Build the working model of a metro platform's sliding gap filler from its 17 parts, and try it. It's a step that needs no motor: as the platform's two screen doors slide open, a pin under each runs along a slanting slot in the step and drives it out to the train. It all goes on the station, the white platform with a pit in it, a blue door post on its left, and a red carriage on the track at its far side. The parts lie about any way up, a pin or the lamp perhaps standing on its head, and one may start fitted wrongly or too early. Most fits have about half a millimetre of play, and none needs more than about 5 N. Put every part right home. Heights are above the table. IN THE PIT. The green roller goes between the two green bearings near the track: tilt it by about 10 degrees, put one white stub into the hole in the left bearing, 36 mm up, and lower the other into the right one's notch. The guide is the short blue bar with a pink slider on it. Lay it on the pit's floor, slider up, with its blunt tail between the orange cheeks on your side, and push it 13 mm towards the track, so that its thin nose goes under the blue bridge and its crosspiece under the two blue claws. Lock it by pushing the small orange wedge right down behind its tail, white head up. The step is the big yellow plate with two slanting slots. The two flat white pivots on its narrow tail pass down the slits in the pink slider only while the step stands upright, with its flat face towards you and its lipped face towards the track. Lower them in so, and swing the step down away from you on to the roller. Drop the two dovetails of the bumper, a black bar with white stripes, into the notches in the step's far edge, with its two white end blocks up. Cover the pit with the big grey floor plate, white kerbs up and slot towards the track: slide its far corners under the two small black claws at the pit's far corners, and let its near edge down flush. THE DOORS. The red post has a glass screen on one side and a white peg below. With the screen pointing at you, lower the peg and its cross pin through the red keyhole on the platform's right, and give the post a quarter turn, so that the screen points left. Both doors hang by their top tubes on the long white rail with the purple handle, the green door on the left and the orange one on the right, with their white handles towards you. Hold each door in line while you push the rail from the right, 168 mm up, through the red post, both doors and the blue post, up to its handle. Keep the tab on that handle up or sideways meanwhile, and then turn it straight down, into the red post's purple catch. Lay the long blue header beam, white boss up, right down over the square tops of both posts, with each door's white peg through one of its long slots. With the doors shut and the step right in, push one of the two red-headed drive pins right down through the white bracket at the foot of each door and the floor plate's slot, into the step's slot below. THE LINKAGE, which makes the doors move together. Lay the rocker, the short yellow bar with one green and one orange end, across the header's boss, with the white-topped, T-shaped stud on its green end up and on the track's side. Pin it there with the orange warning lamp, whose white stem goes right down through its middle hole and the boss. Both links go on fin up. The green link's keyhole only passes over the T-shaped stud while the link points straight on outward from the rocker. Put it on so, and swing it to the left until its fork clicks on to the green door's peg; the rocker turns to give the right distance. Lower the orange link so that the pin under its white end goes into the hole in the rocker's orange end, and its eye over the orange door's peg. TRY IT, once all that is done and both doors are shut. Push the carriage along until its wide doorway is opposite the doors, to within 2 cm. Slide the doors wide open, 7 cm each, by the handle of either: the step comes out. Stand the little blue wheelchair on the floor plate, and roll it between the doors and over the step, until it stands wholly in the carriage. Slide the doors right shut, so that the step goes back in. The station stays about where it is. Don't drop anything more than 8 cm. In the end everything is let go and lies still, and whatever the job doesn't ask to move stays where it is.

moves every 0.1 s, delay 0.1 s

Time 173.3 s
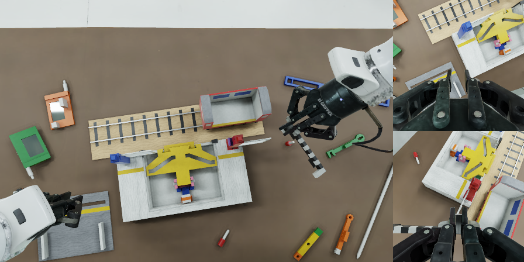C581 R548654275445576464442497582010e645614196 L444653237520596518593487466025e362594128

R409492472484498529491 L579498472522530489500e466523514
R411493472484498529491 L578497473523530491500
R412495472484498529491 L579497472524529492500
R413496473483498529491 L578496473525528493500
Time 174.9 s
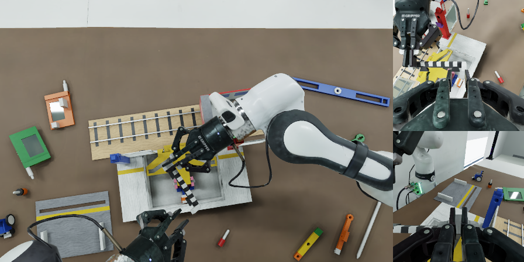C581 R486666255419524447444492582010e635646217 L497660229547578541557508419025e371588140

R497485505498499506491 L505496497501502497500
R497488503498499505491 L504497496
R497492500498499504491 L502497496
R497496499498499503491 L500497497
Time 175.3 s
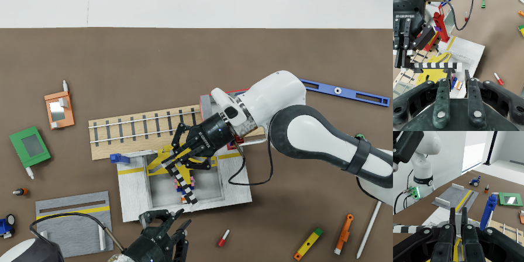C581 R485662257417519447445491583010e634647217 L499659229549576541556509417025e371588142

R499499498 L499497498
L498498499
L498499499
L498500499
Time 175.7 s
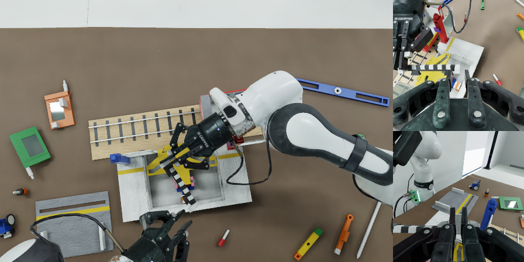C581 R485662257417516446444491582010e634649217 L499658229550576541556508418025e370589142

L498501499
L498502498
L498503498
R501502500 L498503498
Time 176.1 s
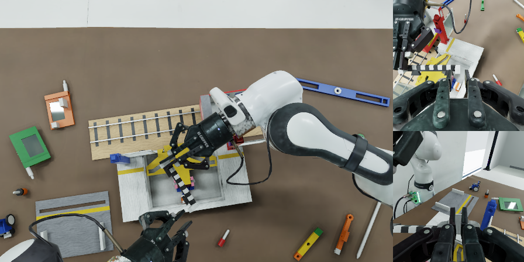C581 R484661257417516446444491582010e634649217 L499658229550576542556508418025e370589142

R501502500 L498503498
R501502500 L498502498
R501502500 L499502499
R501502500
R501502500
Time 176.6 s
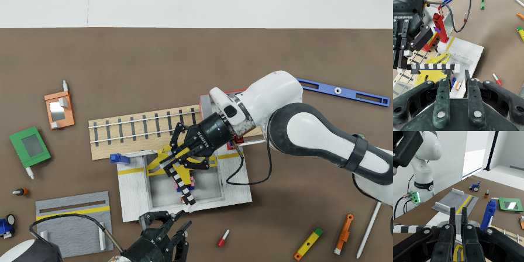C581 R484661257417516446444491582010e634649217 L499659228550576541556508417025e370589142

R501502500
R501502500
R501502500 L503506505499500501500
R501502500 L506512509497501502500
R501502500 L510518512497501502500
R501502500 L515522513497501502500
R501502500 L518520514
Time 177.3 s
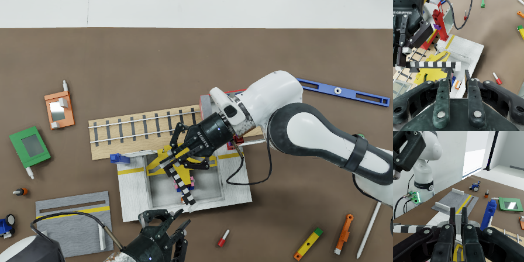C581 R485661257417516446444491582010e634649217 L498661229550577539556506418025e370589143

R501503499 L519517515
R501503499 L517511515
R501503499 L515506514
R501502499 L513502513
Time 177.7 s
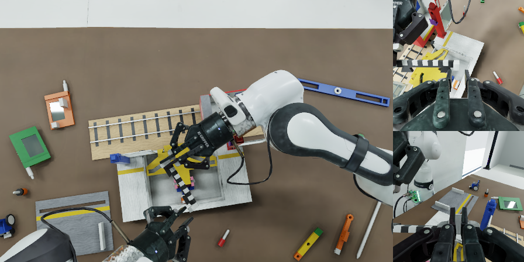C581 R485661257417517446444491582010e634649217 L500666230549578538556505417025e373588146

R500502499 L512500512
R500501498 L512499511
L512500511
L510502510
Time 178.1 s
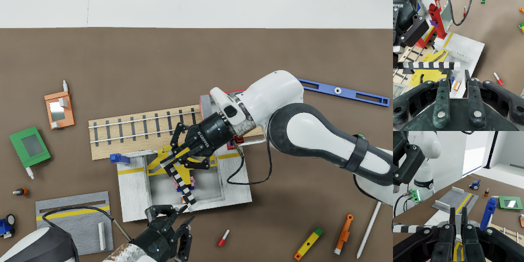C581 R485662257418517446444491582010e634649217 L501665231550578538556505417025e375587146

L508504508
L505505505
L502503502
hold
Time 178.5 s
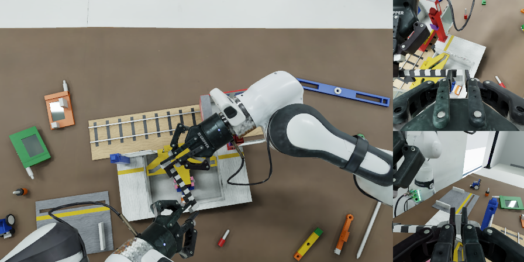C581 R485662256418517446444491582010e634649217 L503666233549578539555506417025e379585148

L497499498
L497498497
L497498497
L497498497
L497498497
L497498497
L497498497
L497498497
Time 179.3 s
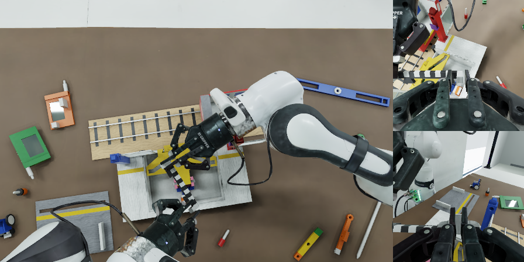C581 R485662256418517446444491582010e634649217 L504666233548578539556507417025e380585148

L497500497
L497502497
L497503497
L497503498
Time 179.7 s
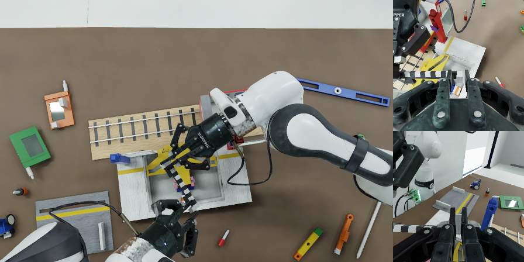C581 R485662256418517446444491582010e634649217 L504665233549578539555506417025e379585148

L498502499
L498501500
hold
hold
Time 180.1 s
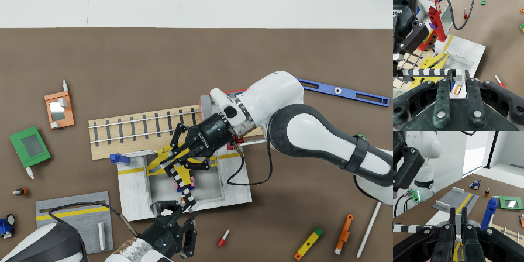C581 R485662256418517446444491582010e634649217 L503666233549578538555506417025e378586148

hold
L500500500501500500475
L500500500501500500475
L500500500501500500476
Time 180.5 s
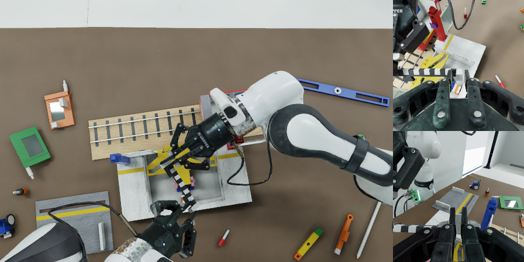C581 R485662257417517446444491583010e634649217 L503666233549578538555506417018e378586147

L501499501501500500489
L501499501501500500489
L501499501501500500489
hold
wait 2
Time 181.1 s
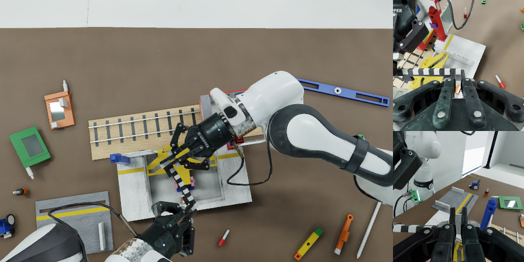C581 R485662257417517446444491583010e634649217 L503666232549578538555506417011e378586147

hold
hold
hold
hold
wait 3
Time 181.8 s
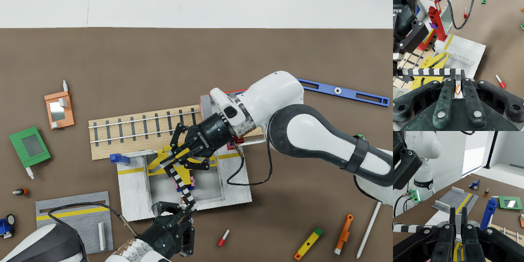C581 R485662257417517446444491583010e634649217 L503666232549578539555507417011e378586147

hold
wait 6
R500500500500499500514
R500500500501499500514
R500500500501499500514
